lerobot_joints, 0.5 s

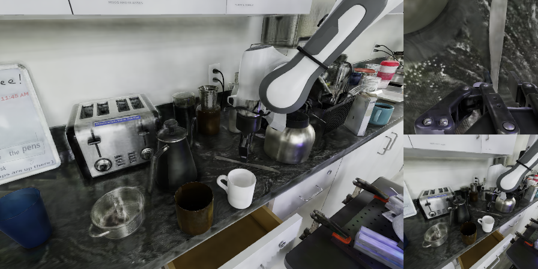R joints 12 9 15 -139 -4 149 -7, 437 231 31, 0 0 -100, -60 80 0, 27. Camera 45 633 434, 75 -44 -49, -52 -85 -3
{"j1.pos": 12.2, "j2.pos": 9.3, "j3.pos": 15.1, "j4.pos": -139.3, "j5.pos": -4.4, "j6.pos": 148.7, "j7.pos": -7.4, "grip.pos": 30}

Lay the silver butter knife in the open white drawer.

{"j1.pos": 12.4, "j2.pos": 11.0, "j3.pos": 14.5, "j4.pos": -139.5, "j5.pos": -5.5, "j6.pos": 150.6, "j7.pos": -6.8, "grip.pos": 31}
